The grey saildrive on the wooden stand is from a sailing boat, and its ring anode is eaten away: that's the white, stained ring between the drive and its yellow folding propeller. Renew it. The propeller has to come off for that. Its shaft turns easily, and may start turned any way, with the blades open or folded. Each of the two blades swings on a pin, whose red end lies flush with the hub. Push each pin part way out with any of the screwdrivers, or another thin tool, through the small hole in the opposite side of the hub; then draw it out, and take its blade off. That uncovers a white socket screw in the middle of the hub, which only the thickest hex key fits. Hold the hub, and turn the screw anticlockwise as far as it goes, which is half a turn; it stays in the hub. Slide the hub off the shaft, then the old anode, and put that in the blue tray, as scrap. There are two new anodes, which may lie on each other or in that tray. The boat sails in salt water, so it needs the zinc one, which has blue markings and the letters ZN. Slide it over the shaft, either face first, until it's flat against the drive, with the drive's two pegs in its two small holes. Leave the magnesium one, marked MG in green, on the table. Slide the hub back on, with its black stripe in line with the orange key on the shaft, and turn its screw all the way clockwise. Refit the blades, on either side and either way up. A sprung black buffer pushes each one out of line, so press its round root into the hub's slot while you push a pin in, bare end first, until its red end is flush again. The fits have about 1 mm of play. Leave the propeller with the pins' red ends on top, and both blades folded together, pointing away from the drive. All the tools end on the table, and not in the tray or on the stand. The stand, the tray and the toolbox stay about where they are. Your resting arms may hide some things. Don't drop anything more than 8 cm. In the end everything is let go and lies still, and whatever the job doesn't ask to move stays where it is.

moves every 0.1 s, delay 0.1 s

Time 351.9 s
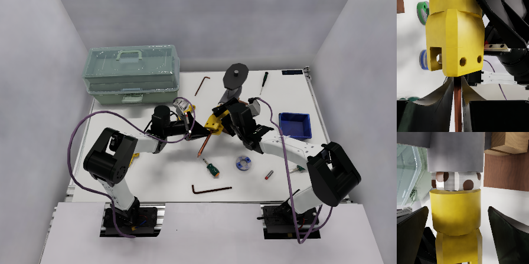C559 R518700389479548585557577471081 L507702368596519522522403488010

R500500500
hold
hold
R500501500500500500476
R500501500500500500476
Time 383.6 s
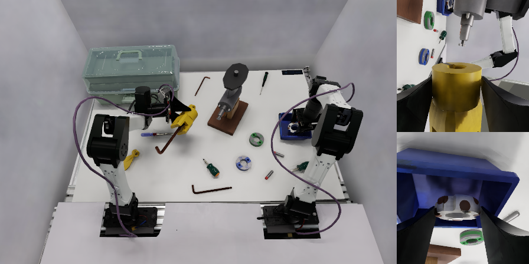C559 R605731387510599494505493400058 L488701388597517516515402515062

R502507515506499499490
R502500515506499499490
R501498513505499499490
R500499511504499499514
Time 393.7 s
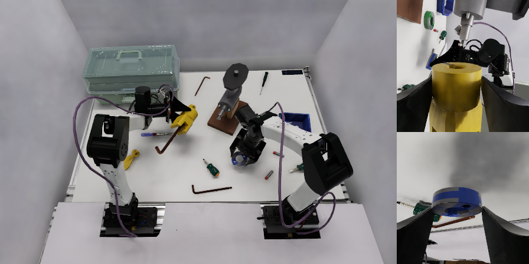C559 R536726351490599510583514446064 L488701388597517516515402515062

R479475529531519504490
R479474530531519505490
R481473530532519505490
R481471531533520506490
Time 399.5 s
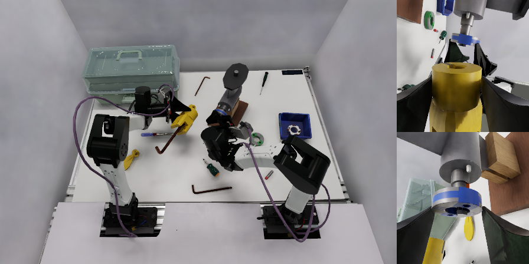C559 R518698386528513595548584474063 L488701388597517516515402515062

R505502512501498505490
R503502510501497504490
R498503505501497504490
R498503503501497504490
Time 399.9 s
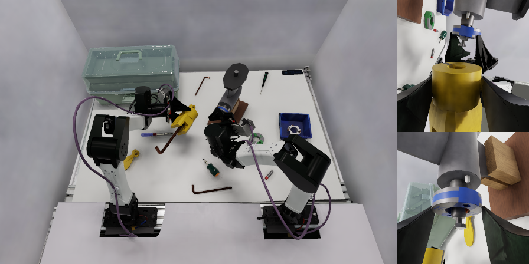C559 R521698389529513595546585474063 L488701388597517516515402515062

R497503501501498504490
R497503501501498504490
R497503501501497504490
R497503501501497504490
R497503501501498503490
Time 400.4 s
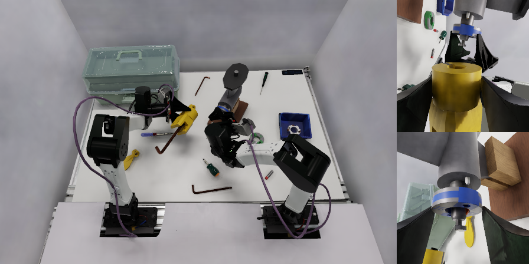C559 R521698390529513595546585474063 L488701388597517516515402515062

R497503500500498503490
R497502500
R497502499
R498502499
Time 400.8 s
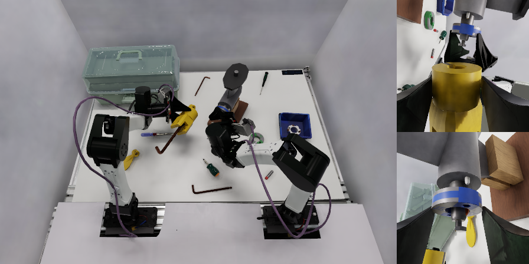C559 R520698390528513595544586475063 L488701388597517516515402515062

R499501499
R499501499
hold
hold
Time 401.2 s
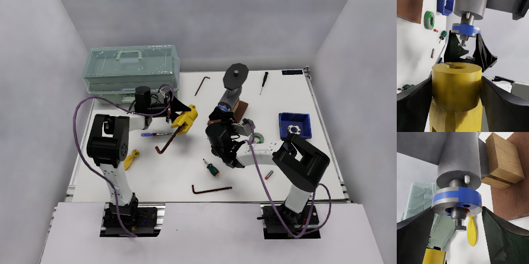C559 R520699390528513595543587475063 L488701388597517516515402515062

hold
hold
R500501499500500499490
hold
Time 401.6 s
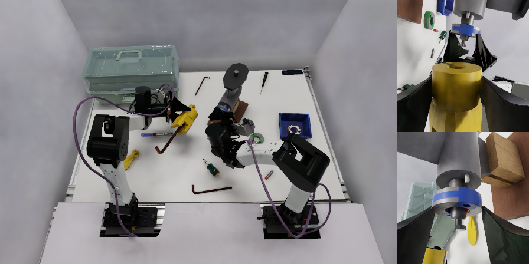C559 R520699390527514595543587475063 L488701388597517516515402515062

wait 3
R502501502
R504501505
R504501506
R503501505
R503501504
R503501503
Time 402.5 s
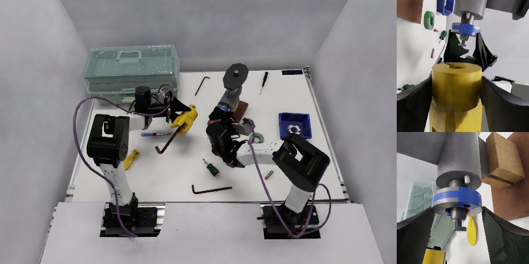C559 R520699390527514595543587475064 L488701388597517516515402515062

R503501503
R504501506
R505500508
R505500508
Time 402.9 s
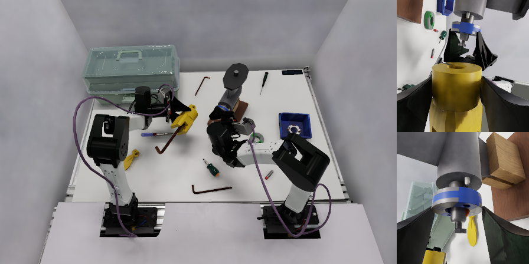C559 R520699391527514595543587476064 L488701388597517516515402515062

R503501505
R501501502
hold
hold
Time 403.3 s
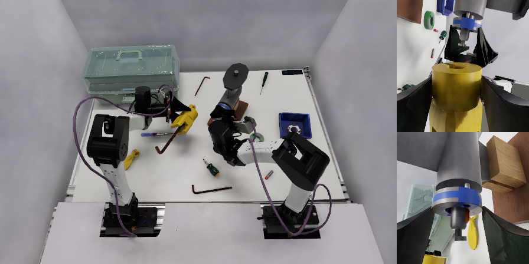C559 R521699392527513595543587476064 L488701388597517516515402515062

R502501504
R503501506
R503501506
R501501504
R500500502
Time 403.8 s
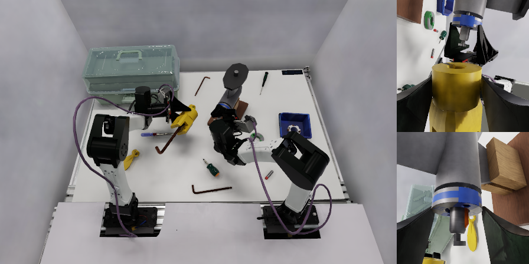C559 R522699394527513595543587476064 L488701388597517516515402515062

hold
R499497502501500500490
R497495503
R496492504502500501490
R495490505
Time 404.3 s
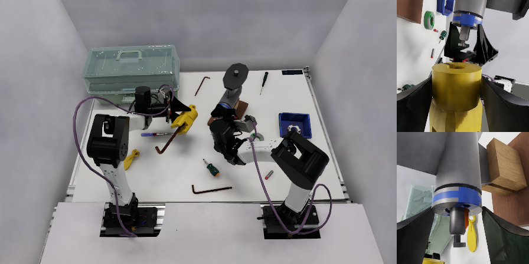C559 R522699394527513595544587476064 L488701388597517516515402515062

R494487506503500503490
R493486506503500503490
R495486508503500503490
R496486510503500503490
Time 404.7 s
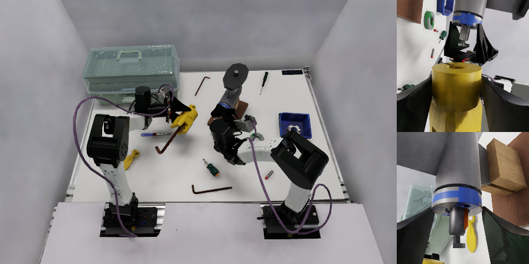C559 R522699394527513595544586476064 L488701388597517516515402515062

R497488509502500503490
R497491506502499502490
R498494504
R500496503501500501490
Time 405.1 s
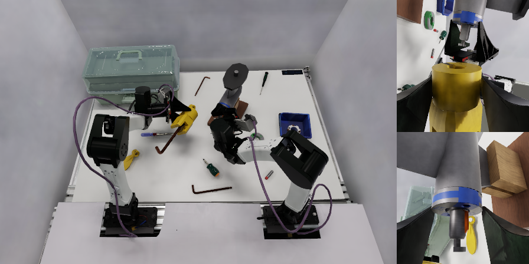C559 R523699395527513595545586476064 L488701388597517516515402515062

R501499502
R501499501500500501490
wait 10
R501500501500500501519
R501500501500500501519
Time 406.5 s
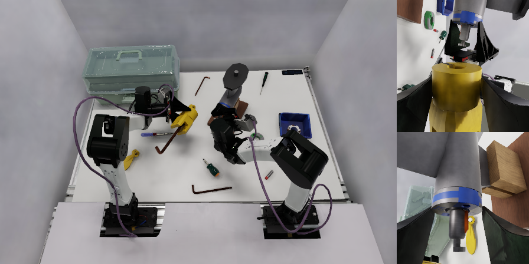C559 R523699395527513595545586476064 L488701388597517516515402515062

R501500501500500501518
hold
R498501497
R498501497
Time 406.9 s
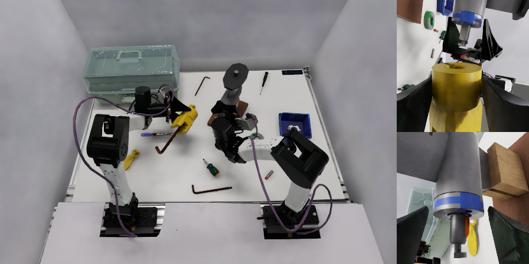C559 R523699396527513595543587476081 L488701388597517516515402515062

R498501497
R498501497
R500501498
R501501493
R502502488499501499500
R496501477
R493501467
R489501465500501499500 L512500491501500498490
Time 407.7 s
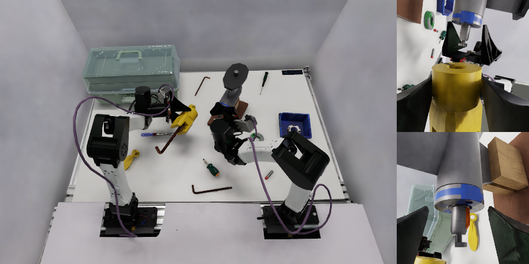C559 R520698391525513596543588477081 L488701388597517516515402515062

R490503468 L524501482503500496490
R495505475499502498500 L531502476504500494490
R500504471499500499464 L536499474505499493490
R503501465499497501464 L535493478508497492490
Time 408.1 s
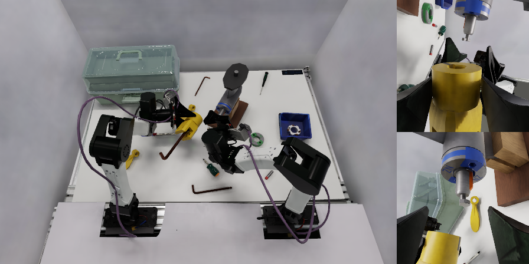C559 R514698382522514597543588478071 L496703379598514512512402515062

R505499464499495503475 L530492485508495492490
R508498461499492505500 L529493490508494492490
R510500459499489506500 L529495495507494492490
R510504464498489504500 L523497500506493493490
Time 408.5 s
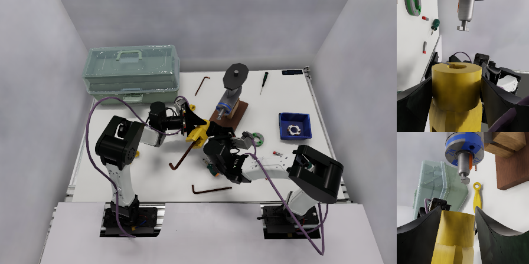C559 R515696370512514598539590482046 L506702372599507511506401509062

R505502462498486505500 L519497508504493494490
R503502461497484506500 L516496516504492495490
R503506464496485504500 L513495519503492496490
R503505463496484505500 L509493520504492497490
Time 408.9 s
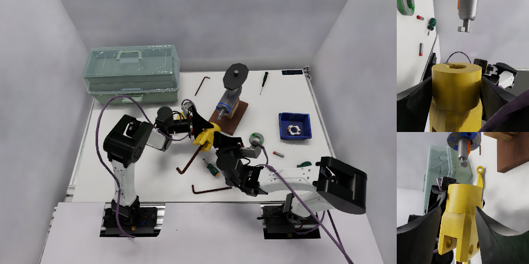C559 R517694358496515599533594487046 L512704371599505510504400509062

R502506465496485504500 L506489518505493497490
R502511464495485502500 L504489514505494497490
R502511475496489500500 L503490513504494497490
R502512480496491499500 L503491512504494497490
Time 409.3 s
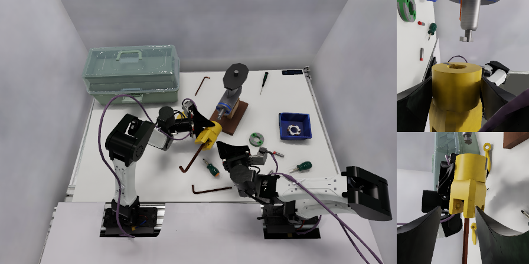C559 R517691348480516597525596490046 L512704373599505512503400508062

R502515482496492497500 L503490512504495497490
R502515481496492497500 L503491511504495497490
R502512483497493498500 L502493508503496498490
R503513487497495497500 L501497504502498499490
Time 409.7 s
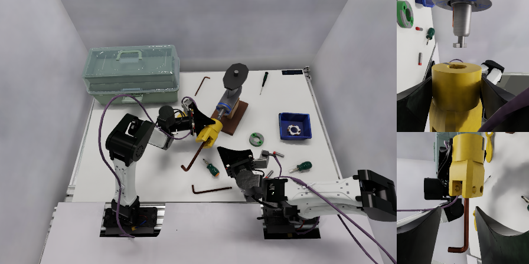C559 R518691343472517595523597489046 L513702375599502516501400505062

R503514488498495497500
R502514489498495497500
R502513489498495497500
R502512489498496497500
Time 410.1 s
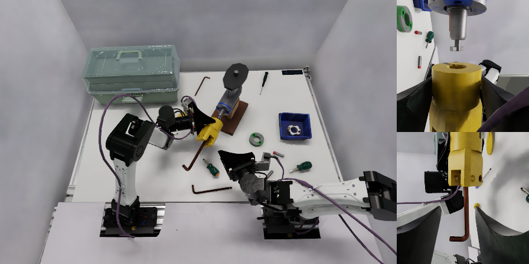C559 R518691340468517593522597489046 L513702376599502517501400505062

R502512492498497496500
R502513495498498496500
R502514498499499495500
R502513499499499495500
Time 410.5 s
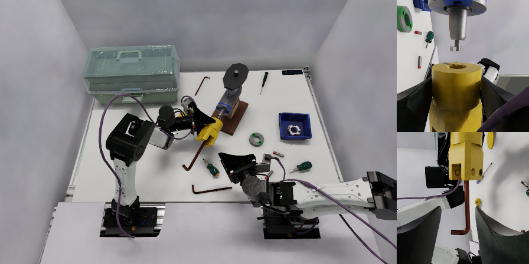C559 R518691338466518592521597489046 L513701376599502517501400505062

R501512499499499495500
R501512499499499495500
R501511499500499496500
R501508500500500497500
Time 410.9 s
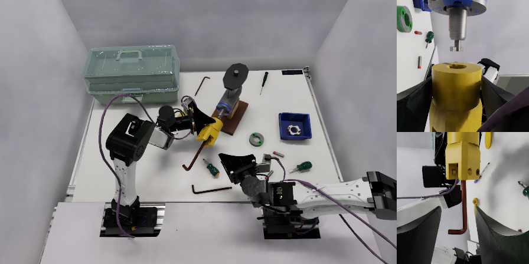C559 R519693338466519592524596489046 L513701376599502517501400505062

R500505500
hold
R499498500
R499497500
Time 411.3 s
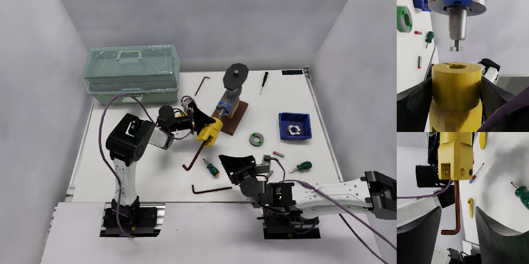C559 R519695338466521592526596488046 L513701376599502517501400505062

R499497500
R499497500
R499496500
R500496500
R500496501
R500496501
R500496501
R500497501
R500497501
R500497501
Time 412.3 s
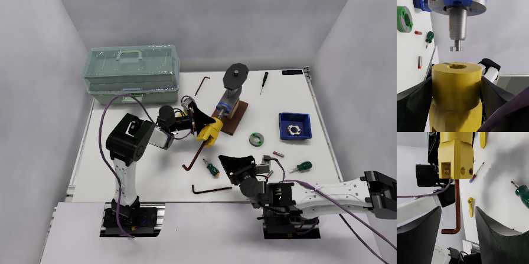C559 R518695338465520592526596488046 L513701376599502517501400505062

R501498501
R501498501
R501498501
R500498501 L500502501498499501490
L501504502497499501490
L502504505497499501490
L504503507
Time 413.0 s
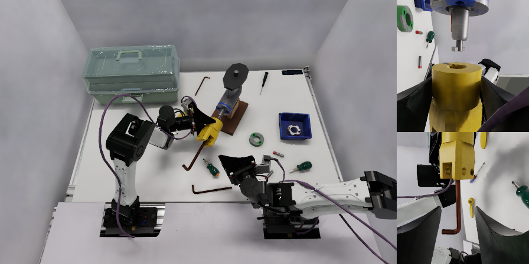C559 R519695338466520592526596488046 L513702376599502517501400506062

L504502507
L504503507
L503504507
L503504507
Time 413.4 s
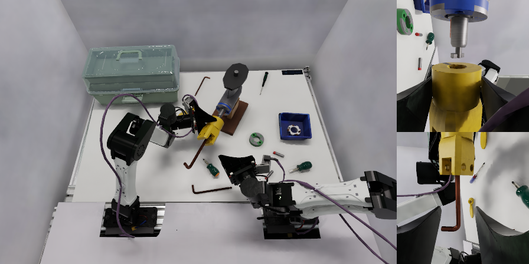C559 R518695338466520592525596488046 L514702378599502517501400506062

L502501504500499500490
L500499501501499499490
hold
hold
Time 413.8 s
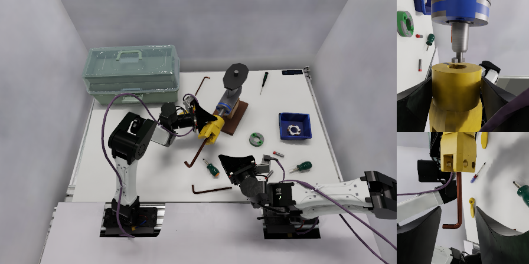C559 R518694338466520592525596489046 L515702379599502517501400506062

hold
hold
hold
hold
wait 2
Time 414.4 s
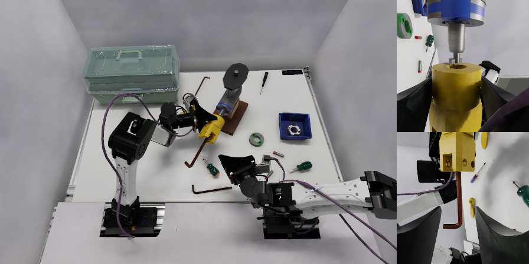C559 R518694338466520592525596489046 L515701379598501517500400504062

L500502499
L500503499
L500503499
L499503499
L499502499
L499502499
L499502499
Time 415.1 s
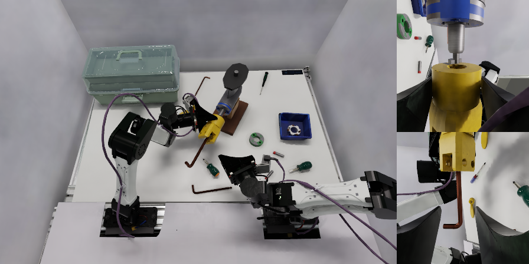C559 R518694338466520592525596489046 L515701379598501517500400504062

L499502501
L498502503
L498502503
L499501502
hold
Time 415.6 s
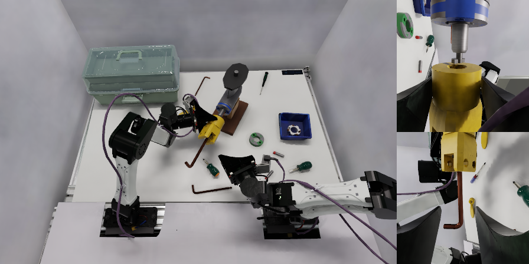C559 R518694338466520592525596489046 L515702379598502517501400505062

L500498501
L499498501
L500498501
L500498501
L500498501
L500498501
L500498502
L500498502
L500498502
L500498502
L500498502
L500498501
hold
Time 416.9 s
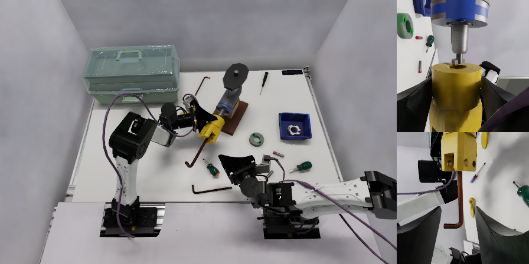C559 R518694338466520592525596489046 L515702379598501517500400505062

hold
hold
L500500501
L500499502
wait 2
